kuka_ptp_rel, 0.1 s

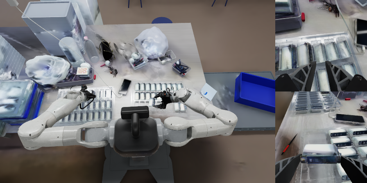R joints -50 -8 19 -111 42 1 42, 312 -155 111, 10 77 -63, 99 -14 -1, 72. L joints 72 14 -46 -119 -103 26 9, 377 353 149, 51 -18 -84, -17 -98 10, 18. Camera -164 -14 1232, 46 0 -89, -3 -100 -2

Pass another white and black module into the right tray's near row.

R: PTP_REL {A1 -0.38, A2 0.88, A3 -0.26, A4 4.42, A5 -0.20, A6 -4.91, A7 3.57}
R: GRIP(32.0)
L: PTP_REL {A1 2.59, A2 -0.16, A3 -1.54, A4 4.91, A5 0.35, A6 -0.24, A7 -3.62}
L: GRIP(19.4)
